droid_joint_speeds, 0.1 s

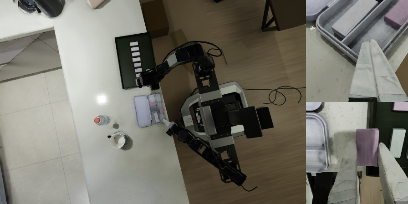R joints 4 114 -57 15 -2 5, 356 -309 55, 26 0 -97, -1 -100 0, 21. L joints -51 147 -41 -83 0 3, 315 -57 21, 56 -72 -41, -79 -62 0, 0. Camera 389 -92 1234, -2 -9 -100, -97 23 0

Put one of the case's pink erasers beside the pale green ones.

[-0.40, -0.04, 0.07, -0.03, 0.10, -0.40, 0.85, 0.00, 0.00, 0.00, 0.00, 0.00, 0.00, 1.00]
